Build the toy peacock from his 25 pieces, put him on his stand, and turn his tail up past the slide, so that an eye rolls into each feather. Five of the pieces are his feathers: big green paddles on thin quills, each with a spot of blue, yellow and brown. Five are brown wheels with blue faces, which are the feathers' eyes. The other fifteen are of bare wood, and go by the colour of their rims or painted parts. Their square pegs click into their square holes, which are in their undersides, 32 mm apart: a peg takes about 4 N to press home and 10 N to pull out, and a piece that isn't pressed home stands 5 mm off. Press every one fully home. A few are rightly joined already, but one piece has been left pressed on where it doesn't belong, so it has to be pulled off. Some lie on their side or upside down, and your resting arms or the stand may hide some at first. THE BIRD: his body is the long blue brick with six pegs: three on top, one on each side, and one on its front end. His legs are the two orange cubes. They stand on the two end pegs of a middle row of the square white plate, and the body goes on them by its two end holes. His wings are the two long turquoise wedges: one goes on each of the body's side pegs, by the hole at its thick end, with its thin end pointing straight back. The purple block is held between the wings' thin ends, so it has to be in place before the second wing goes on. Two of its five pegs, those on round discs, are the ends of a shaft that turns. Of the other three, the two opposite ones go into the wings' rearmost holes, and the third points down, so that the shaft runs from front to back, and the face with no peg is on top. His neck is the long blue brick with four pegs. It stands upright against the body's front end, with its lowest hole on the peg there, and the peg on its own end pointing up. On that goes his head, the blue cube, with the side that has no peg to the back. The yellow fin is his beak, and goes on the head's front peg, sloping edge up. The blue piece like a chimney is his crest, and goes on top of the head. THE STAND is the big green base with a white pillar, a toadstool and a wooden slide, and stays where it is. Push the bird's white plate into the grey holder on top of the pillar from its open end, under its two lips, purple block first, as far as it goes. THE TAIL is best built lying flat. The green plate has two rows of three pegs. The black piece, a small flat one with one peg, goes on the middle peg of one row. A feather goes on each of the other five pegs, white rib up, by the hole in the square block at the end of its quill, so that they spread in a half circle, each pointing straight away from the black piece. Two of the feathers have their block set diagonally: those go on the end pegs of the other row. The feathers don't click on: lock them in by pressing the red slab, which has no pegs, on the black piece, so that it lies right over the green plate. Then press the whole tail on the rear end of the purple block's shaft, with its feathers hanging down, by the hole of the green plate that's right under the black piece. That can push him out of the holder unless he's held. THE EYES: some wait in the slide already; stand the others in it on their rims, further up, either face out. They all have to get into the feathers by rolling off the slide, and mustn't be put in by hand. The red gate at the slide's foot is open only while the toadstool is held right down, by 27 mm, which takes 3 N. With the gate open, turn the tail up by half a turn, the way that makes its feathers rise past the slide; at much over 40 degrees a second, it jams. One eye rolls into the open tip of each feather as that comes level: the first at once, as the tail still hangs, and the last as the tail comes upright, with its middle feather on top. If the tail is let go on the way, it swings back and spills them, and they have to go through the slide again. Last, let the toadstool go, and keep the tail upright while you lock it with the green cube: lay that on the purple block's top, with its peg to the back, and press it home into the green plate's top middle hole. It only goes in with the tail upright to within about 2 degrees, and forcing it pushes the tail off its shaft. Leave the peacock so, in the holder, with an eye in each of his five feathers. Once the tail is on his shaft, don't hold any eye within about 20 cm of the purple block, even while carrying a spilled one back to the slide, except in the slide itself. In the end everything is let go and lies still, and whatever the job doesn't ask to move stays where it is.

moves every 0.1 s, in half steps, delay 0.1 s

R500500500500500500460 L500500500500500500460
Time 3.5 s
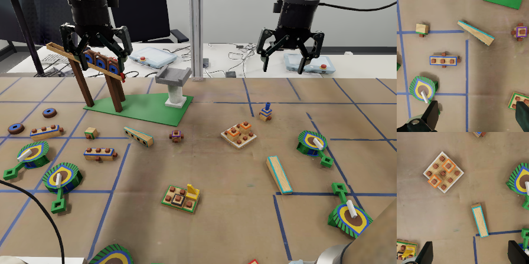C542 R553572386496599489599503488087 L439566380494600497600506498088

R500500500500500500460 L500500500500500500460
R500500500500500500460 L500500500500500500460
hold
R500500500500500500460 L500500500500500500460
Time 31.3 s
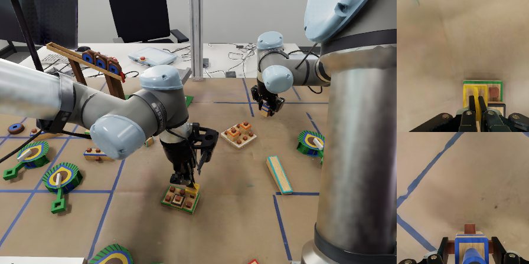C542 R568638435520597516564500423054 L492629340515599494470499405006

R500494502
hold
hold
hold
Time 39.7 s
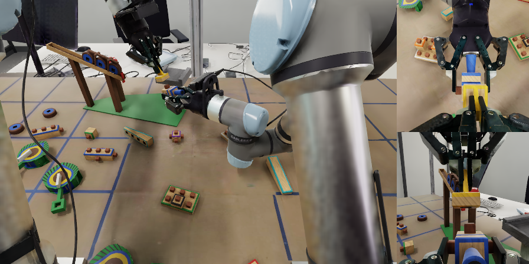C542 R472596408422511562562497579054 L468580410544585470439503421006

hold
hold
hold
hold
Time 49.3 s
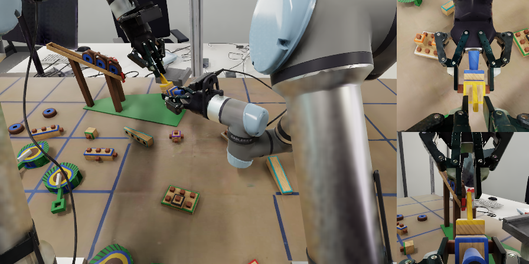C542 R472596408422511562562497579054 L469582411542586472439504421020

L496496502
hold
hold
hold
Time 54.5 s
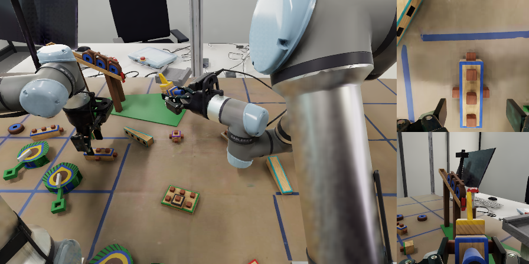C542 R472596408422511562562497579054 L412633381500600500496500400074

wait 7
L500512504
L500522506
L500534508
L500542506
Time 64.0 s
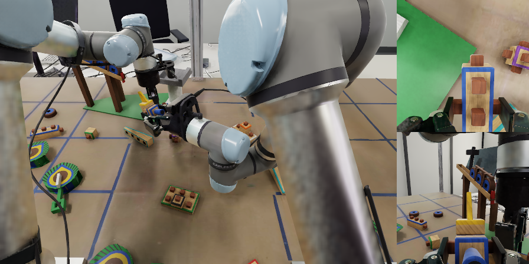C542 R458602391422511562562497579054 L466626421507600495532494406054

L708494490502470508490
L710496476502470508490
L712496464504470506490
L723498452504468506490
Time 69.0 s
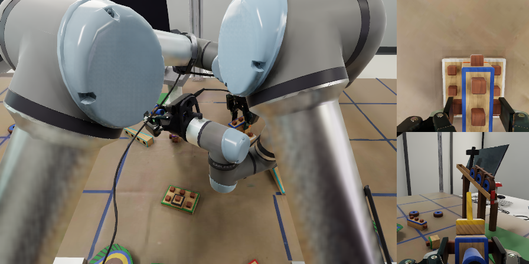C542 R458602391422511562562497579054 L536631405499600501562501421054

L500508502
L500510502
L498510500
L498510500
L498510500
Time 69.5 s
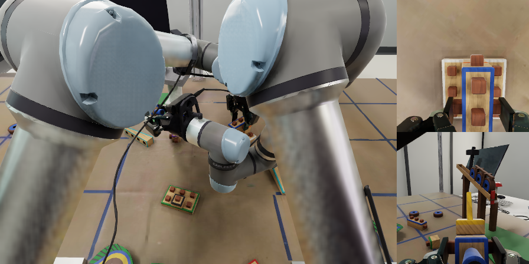C542 R458602391422511562562497579054 L536632405499600501562501421054

L498510500
L498508500
L498506500
L498506500
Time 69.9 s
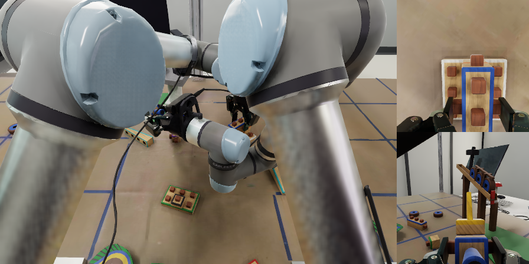C542 R458602391422511562562497579054 L536632405499600501562501421054

L498506500
L498506500
L498506500
L498506500
L498506500
L498506500
L498506500
L498506500
L498506500
L498506500
L498502500
L498498500
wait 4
L500498500502500500514
L500498500502500500514
L500498500502500500514
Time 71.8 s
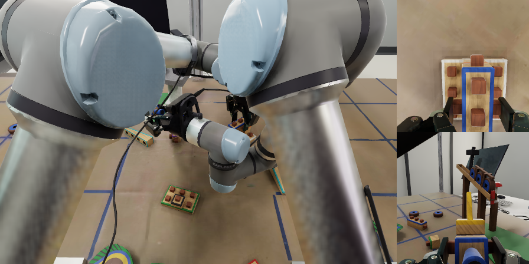C542 R458602391422511562562497579054 L536632405499600501562501421054

L500498500502500500514
L500498500500500500514
hold
hold
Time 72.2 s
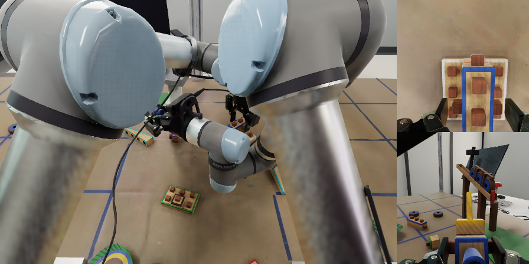C542 R458602391422511562562497579054 L536632405499600501562501421068

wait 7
L500492500
L500484500
L500478500
L500472500
L500470500
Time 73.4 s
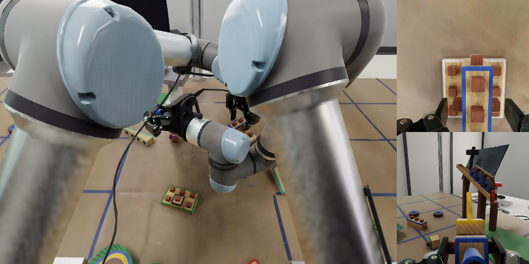C542 R458602391422511562562497579054 L536630405499600501562501421068

L500468500
L500476500
L500484500
L500490500
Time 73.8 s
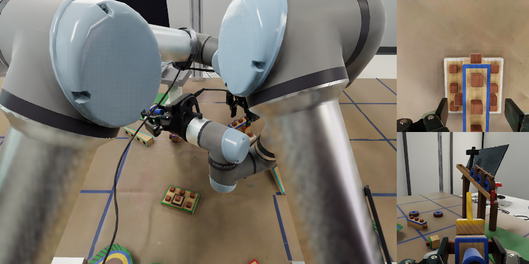C542 R458602391422511562562497579054 L536627405499600501562501421068

L500496500
hold
hold
hold
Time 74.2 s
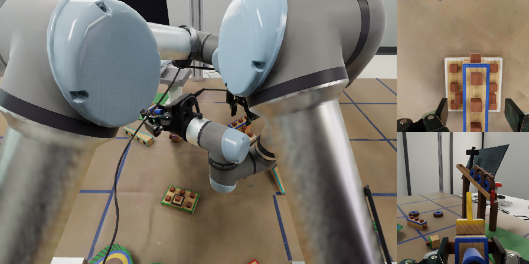C542 R458602391422511562562497579054 L536626405499600501562501421068

hold
L482490506502498500500
L436456521504498498500
L366412535510496498500
L292368544514494498500
L316384536512496500500
L274368527514494500500
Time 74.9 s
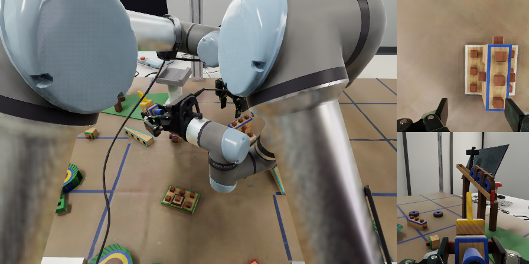C542 R458602391422511562562497579054 L519614409500600505563504423068

L250364509516494502500
L296392500512494502500
L284394486514494504500
L302408474512494504500
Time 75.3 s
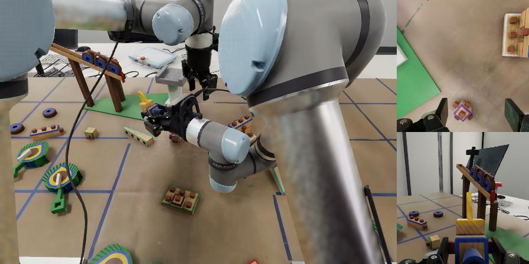C542 R458602391422511562562497579054 L493599411499599511565509424068

L332426472510494504500
L380450477508496502500
L426472485
L460486490
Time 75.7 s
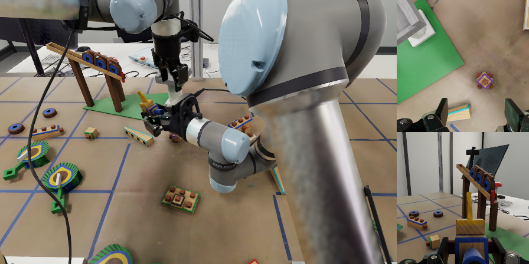C542 R458602391422511562562497579054 L474591408498599515566513426068

L480494496
L490498498
L496500500
hold
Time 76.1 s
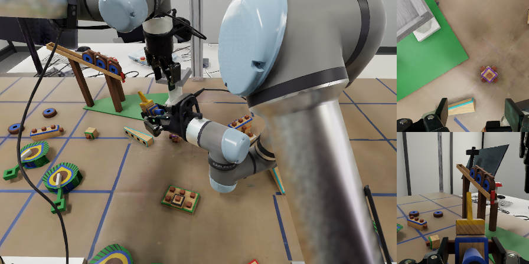C542 R458602391422511562562497579054 L472590407498599516567513427068

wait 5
L496504504
L476510510498502500500
L448520523496504500500
L412534537492508500500
L375548549490510498500
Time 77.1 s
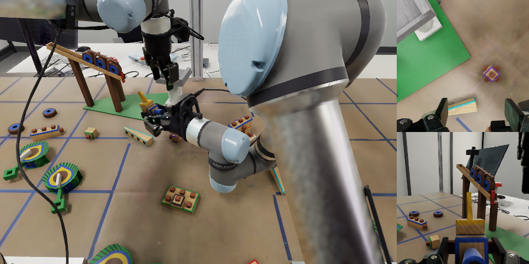C542 R458602391422511562562497579054 L468591409498599515566513426068

L337560558488514498500
L303572562488516496500
L273580561488520494500
L247588553488520490500
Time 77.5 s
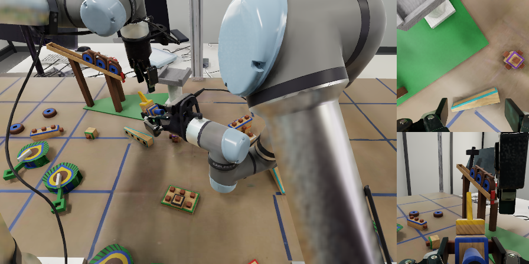C542 R458602391422511562562497579054 L448599417500599510561508421068

L300568536490516492500
L286572526492518488500
L272576515492518486500
L244582503494520484500
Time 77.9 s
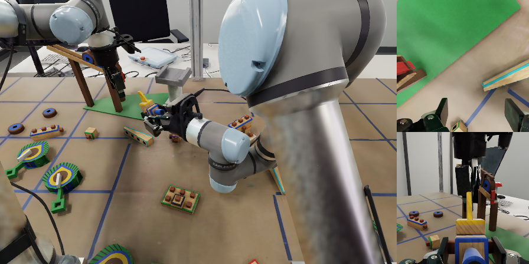C542 R458602391422511562562497579054 L418609422505600505554502416068

L294566496496516488500
L284568484498516486500
L278570470502516484500
L262574457504518482500
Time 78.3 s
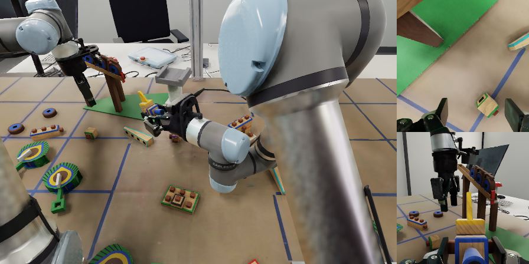C542 R458602391422511562562497579054 L395616421510599503549498413068

L312560462504514486500
L311558452506514486500
L319556444508514486500
L319556436510514486500
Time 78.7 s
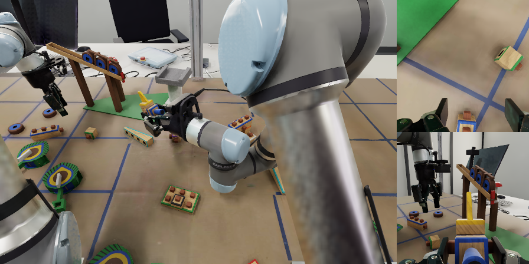C542 R458602391422511562562497579054 L370624417517598504543497410068

L327554432510512488500
L345548434510512490500
L373540441510510492500
L409530453508506494500
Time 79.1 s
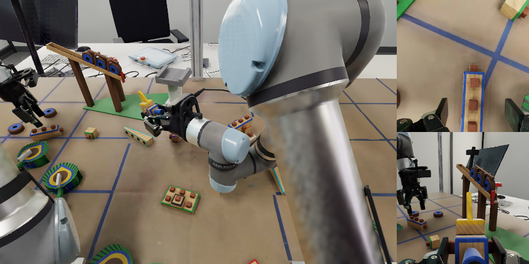C542 R458602391422511562562497579054 L348630408522597508538499407068

L442518469506504496500
L468512480
L484506488
L492504492
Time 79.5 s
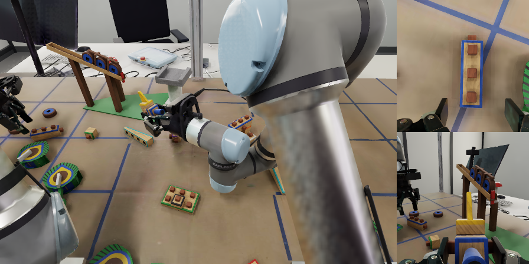C542 R458602391422511562562497579054 L343632406524597509537500407068

L496502496
hold
hold
hold
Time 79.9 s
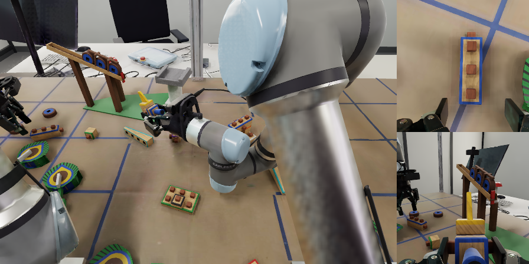C542 R458602391422511562562497579054 L342632405524597510537500407068

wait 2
L502510506500502500486
L504518512500504500486
L506530514500506500486
L508536516
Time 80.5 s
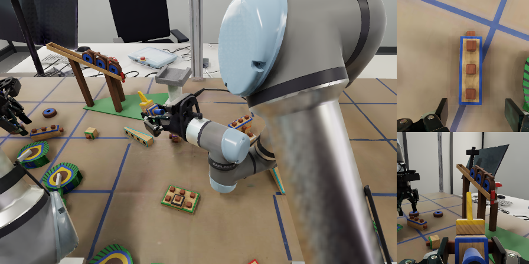C542 R458602391422511562562497579054 L343634406524597509536500407062

L506530512500504502492
L506530510
L508530506
L508528504
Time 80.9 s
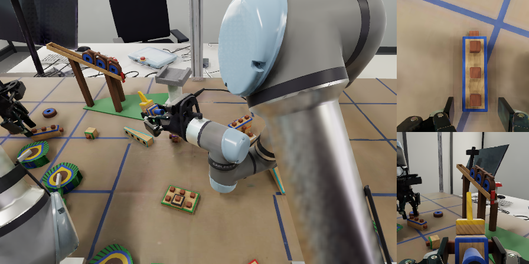C542 R458602391422511562562497579054 L343638407524597509534500406054

L508530504
L508528504
L506524502
L506520502
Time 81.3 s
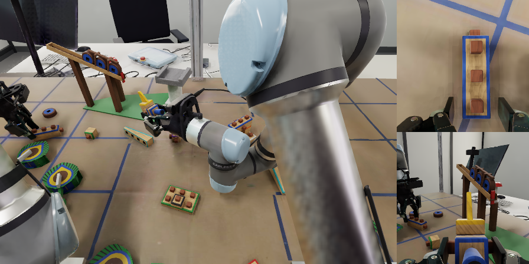C542 R458602391422511562562497579054 L344641407524597509534500406054

L504516502
L504512502500500500460
L502508502500500500460
L502504500500500500460
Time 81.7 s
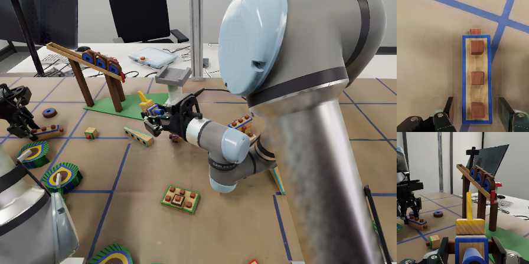C542 R458602391422511562562497579054 L345643408524597509534500406050

hold
L502502500500500500460
L502500500500500500468
L502500500500500500468
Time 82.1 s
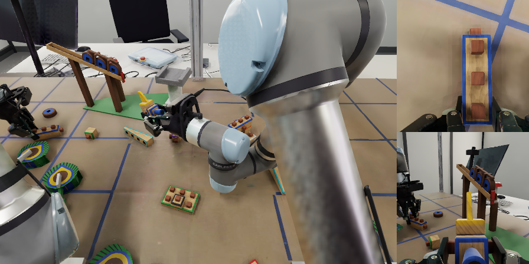C542 R458602391422511562562497579054 L345643408524597509534500406032

L502500500500500500468
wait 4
L502492500
L502482500
L502472500
L500464500
L498458502
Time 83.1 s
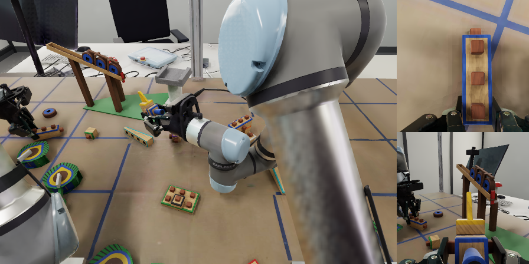C542 R458602391422511562562497579054 L345642407524597509534500406032

L498456502
L498466502
L498474502
L498484502
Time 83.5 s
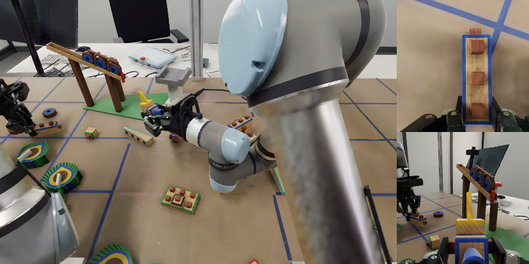C542 R458602391422511562562497579054 L345638407524597509534500406032

L498488502
L498492502
L500494502
L500494502
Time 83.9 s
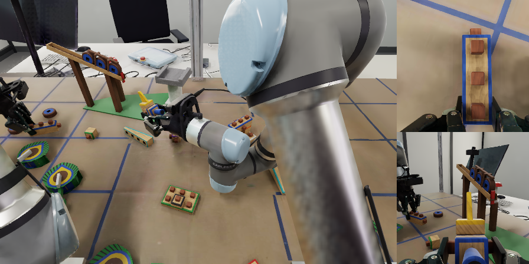C542 R458602391422511562562497579054 L345637407524597509534500406032

L500496502
hold
hold
hold
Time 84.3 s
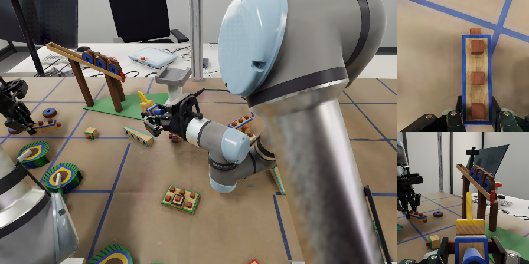C542 R458602391422511562562497579054 L345636408524597509534500406032

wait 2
R484498502498494502490
R446490507492484504490
R396476509482470506490
R354462510474460508490
R338450504470456508490
R358448500474460508490
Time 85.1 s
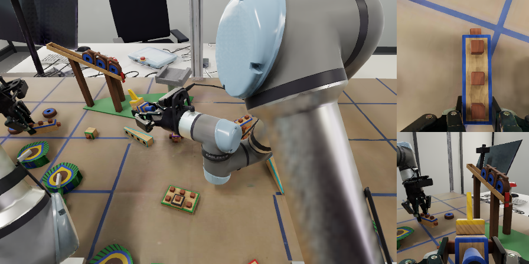C542 R446599392415513551551505586054 L345636408524597509534500406032

R398460497480472506490
R438472495488482504490
R466484496494490502490
R482490496
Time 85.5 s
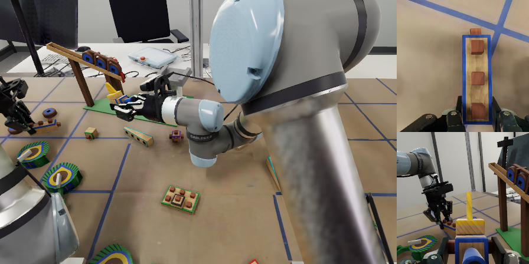C542 R434595392409514539541513590054 L345636408524597509534501406032

R492494498
R496496498
hold
hold
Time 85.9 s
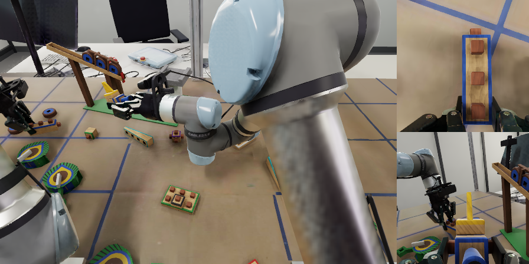C542 R433594392409514538540513591054 L345636408524597509534500406032

L510498500498504498490
L538488504496514492490
L582476507494528486490
L630456511492544478490
L678438508488560470490
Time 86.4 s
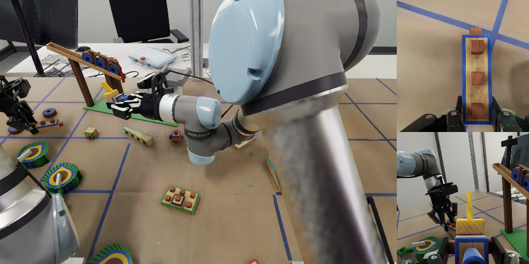C542 R433594392409514538540513591054 L351635408528596505527497404032

L714416500486570462490
L740396487486578456490
L690414486488562466490
L692404474490562464490
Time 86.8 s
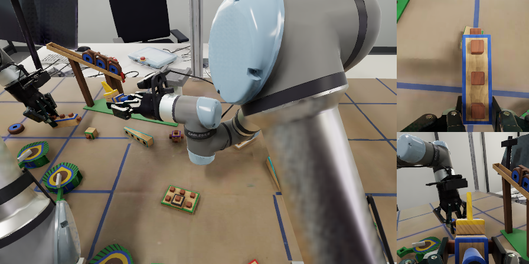C542 R433594392409514538540513591054 L376626408542590489497489401032

L686400464490560464490
L686394456490558464490
L669398454490552466490
L634416461492540472490
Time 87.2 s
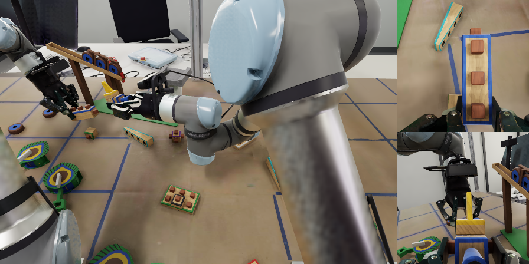C542 R433594392409514538540513591054 L398615404550582474472487405032

L588440473494526482490
L552462483496516490490
L526478492498508494490
L512488496
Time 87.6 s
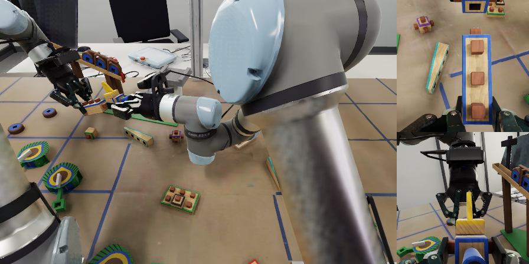C542 R433594392409514538540513591054 L408608400553578466461487409032

L506492498
L504494500
L502496500
hold
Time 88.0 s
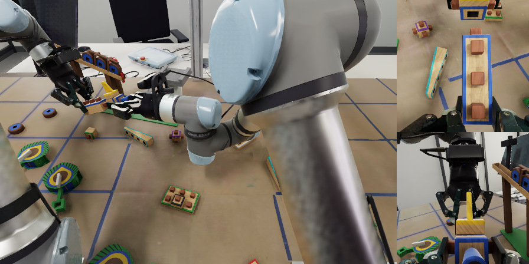C542 R433594392409514538540513591054 L409608400553577465460487409032

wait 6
L506498500502500502490
L512492500502502504490
L516492500
L516492498
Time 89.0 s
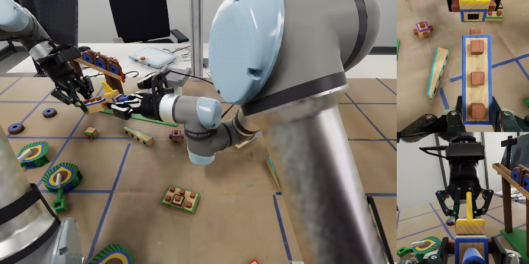C542 R433594392409514538540513591054 L410607400553578466460488409032

L514494498
L512496498
L510496496
L508496496500500502490
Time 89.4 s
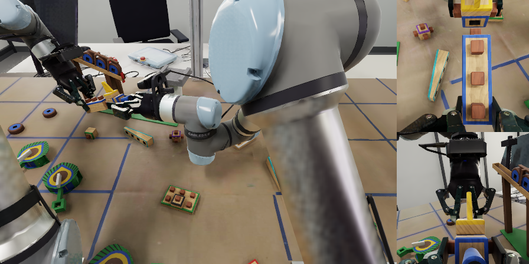C542 R433594392409514538540513591054 L411606400552579466459488409032

L508496496
L506498498
L504500498
hold
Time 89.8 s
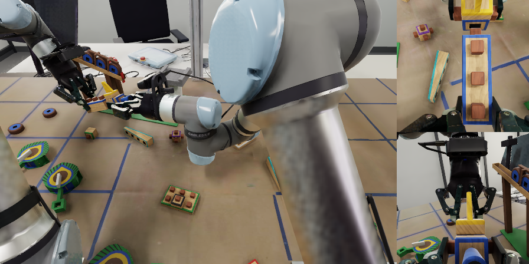C542 R433594392409514538540513591054 L412605400551579466460487409032

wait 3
L502498498
L504498498
L506498498
L504498498
L506498498
L506496498
L506496498
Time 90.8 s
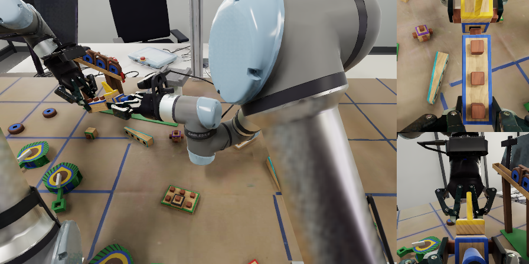C542 R433594392409514538540513591054 L413605399551579466460487409032

L506496500
L504498500
hold
hold
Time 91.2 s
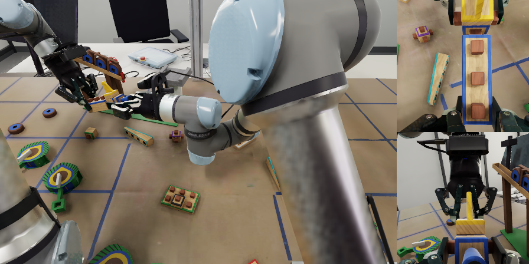C542 R433594392409514538540513591054 L414605399551579466460487409032

hold
L504498498
L504498498
L506498498
L506498498
L506498498
L508498496
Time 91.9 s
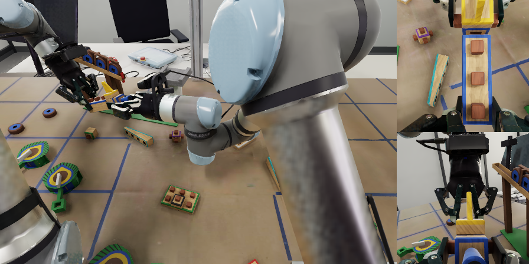C542 R433594392409514538540513591054 L415605399551579466460487409032

L508498496
L508496496
L506498498
L506498498
